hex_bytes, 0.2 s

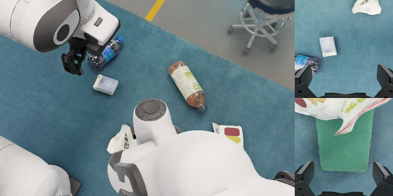R 32 960 170, 8 97 -23, 95 0 32, 77. L -147 709 410, 0 100 -2, -48 -1 -88, 85. Camera 1008, 0 92 39, 100 0 0

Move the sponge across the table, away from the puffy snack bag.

82F7FD885800800800181800800800800800800003
